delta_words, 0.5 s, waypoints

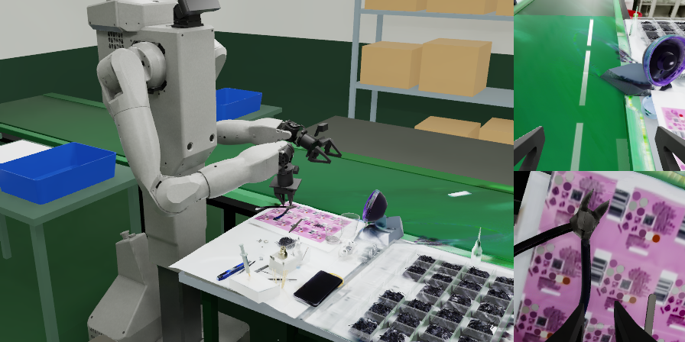R 111 823 1917, 10 97 23, 94 -1 -35, 24. L 296 707 2084, 77 35 -53, -57 2 -82, 89. Camera 880, 0 34 94, 100 0 0

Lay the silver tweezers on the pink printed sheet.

R left 7 down 12 away 20 tipaway 0 open 2 L right 0 tipaway 0
